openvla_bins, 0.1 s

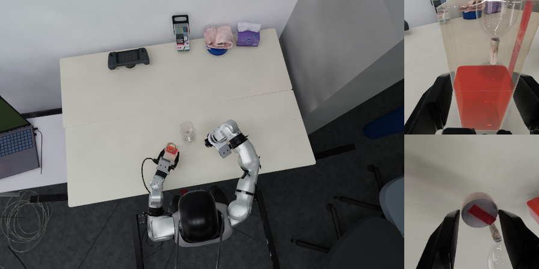R 39 35 1148, -19 23 96, -79 54 -28, 38. L -138 79 1166, 37 -84 39, 92 39 -4, 56. Camera 1238, 0 -24 -97

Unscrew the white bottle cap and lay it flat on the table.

132 127 139 127 134 127 99 127 128 130 128 129 128 158
